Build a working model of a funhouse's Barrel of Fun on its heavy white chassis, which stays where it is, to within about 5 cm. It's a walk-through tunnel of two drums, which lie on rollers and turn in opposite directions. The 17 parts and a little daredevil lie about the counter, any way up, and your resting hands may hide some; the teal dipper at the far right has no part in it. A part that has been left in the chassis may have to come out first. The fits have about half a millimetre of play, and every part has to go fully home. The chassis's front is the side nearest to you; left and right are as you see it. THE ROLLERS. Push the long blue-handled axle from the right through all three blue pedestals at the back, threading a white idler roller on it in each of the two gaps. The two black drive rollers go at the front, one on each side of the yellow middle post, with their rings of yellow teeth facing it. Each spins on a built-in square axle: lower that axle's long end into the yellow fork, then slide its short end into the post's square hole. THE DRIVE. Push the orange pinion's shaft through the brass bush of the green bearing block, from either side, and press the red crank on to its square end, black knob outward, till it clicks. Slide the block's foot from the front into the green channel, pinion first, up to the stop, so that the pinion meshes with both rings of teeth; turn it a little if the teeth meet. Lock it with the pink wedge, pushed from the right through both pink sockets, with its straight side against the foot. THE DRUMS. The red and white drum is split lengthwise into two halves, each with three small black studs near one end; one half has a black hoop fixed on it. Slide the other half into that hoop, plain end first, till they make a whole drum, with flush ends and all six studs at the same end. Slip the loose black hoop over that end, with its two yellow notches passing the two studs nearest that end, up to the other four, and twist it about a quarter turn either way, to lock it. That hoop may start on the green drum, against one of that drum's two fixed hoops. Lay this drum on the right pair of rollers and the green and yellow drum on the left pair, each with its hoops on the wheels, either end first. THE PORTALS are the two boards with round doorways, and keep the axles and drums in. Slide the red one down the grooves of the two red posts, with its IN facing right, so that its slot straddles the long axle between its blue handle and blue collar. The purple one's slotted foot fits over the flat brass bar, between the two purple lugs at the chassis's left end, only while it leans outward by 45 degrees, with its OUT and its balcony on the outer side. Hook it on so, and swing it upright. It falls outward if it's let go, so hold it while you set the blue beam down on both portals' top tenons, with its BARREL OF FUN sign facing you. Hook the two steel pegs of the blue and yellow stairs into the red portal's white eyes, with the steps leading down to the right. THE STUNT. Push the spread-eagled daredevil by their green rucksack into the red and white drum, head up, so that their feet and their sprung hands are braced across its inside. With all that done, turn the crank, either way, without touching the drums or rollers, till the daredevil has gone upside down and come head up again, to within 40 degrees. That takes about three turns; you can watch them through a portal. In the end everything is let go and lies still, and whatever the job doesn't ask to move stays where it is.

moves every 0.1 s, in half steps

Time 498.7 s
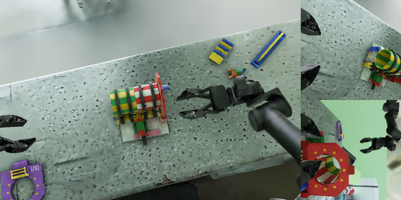C572 R525728318402508484484501599045e610684258 L409712291544586526558495419054e373647193

R565464510504508462500 L472530457487468507487
R558462506501508464500 L472528457487468505500
R556462505501508464500 L472528457487468505500
R558464506501508464500 L470530457487468507500
